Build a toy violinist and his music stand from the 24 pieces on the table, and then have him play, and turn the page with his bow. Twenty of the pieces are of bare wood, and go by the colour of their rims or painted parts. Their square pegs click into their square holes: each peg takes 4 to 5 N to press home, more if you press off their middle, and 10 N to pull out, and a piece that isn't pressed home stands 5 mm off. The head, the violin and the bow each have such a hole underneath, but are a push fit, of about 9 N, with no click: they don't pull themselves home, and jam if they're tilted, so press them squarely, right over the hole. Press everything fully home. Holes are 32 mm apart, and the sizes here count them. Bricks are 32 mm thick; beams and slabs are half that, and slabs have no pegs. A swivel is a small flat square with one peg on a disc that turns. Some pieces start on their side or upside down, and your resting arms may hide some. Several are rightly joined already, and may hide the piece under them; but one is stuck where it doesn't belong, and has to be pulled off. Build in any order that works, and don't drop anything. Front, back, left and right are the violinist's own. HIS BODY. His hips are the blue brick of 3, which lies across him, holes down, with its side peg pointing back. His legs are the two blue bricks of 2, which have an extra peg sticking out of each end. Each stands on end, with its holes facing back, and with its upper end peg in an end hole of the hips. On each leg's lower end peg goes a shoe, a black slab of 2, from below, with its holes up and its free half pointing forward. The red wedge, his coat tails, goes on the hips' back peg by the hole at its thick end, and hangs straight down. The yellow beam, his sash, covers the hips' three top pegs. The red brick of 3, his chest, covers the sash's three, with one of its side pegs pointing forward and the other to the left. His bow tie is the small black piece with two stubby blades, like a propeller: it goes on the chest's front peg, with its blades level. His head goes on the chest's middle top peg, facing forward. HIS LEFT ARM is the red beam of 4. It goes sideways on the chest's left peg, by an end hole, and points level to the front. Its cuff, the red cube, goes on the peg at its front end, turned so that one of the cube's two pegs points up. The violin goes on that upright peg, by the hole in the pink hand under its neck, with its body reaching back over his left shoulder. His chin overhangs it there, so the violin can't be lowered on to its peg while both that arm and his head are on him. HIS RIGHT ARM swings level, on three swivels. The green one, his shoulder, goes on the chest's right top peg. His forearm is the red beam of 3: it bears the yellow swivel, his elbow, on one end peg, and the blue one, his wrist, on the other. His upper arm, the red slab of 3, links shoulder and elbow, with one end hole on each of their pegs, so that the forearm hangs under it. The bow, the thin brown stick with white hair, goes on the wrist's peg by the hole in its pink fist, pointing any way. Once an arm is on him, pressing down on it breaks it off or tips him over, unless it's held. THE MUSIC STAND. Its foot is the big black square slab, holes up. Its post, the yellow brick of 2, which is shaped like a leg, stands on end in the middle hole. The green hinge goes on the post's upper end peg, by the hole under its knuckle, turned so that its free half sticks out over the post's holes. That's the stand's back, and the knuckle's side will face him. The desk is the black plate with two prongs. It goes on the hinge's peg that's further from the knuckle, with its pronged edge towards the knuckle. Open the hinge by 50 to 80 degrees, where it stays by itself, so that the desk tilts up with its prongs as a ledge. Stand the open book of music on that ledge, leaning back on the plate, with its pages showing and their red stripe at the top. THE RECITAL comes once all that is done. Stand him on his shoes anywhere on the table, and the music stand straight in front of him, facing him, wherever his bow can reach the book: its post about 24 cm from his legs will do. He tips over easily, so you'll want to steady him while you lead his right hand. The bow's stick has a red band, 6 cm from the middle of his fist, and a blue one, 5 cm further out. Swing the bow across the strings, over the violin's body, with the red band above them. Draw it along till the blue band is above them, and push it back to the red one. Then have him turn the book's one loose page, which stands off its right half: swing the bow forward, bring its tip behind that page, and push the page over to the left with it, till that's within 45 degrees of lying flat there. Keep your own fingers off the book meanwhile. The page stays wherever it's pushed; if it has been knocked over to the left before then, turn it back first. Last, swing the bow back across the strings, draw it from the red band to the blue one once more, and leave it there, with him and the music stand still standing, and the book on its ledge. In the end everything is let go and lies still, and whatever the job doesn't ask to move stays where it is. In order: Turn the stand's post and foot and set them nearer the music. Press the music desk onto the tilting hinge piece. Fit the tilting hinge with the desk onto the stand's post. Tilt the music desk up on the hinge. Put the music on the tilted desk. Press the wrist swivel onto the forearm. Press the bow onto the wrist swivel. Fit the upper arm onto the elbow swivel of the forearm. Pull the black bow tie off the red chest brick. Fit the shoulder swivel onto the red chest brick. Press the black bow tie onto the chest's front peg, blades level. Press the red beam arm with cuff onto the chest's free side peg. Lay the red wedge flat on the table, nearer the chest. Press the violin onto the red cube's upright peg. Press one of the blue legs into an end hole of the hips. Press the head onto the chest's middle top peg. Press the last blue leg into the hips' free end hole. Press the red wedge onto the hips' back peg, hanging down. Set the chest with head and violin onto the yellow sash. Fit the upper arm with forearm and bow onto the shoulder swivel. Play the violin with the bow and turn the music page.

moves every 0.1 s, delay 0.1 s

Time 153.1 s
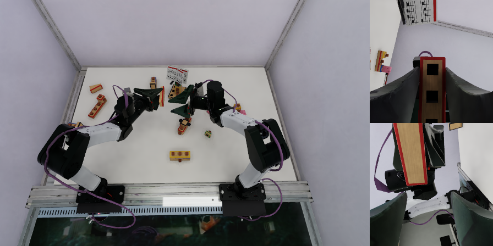C561 R488677374406518528512597478057 L477678392551509585491402516031

R495482498505497504500
R495482498505497504500
R495483498505497504500
R496484498505497504500
R497488498504498503500
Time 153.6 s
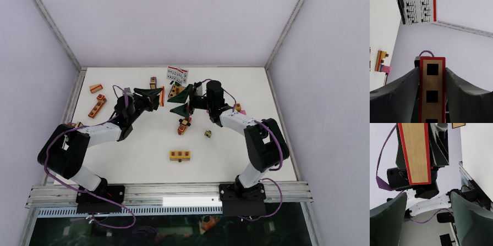C561 R487675373405516527510597480057 L477678392551509585491402516031

R498493499502499502500
R499497500
hold
hold
hold
